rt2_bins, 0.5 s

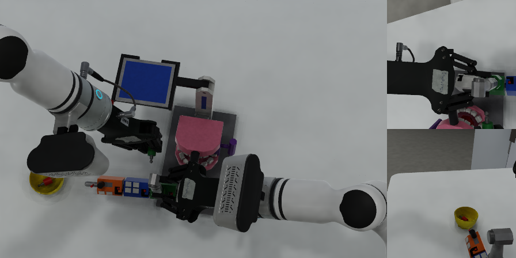R 309 69 119, 18 82 -54, 98 -18 6, 16. L 362 88 170, -3 -47 -88, 3 88 -47, 11. Camera 91 13 1029, 33 1 -94, 3 -100 0

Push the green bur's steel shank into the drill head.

0 128 128 128 128 128 128 255 120 122 130 128 122 113 255
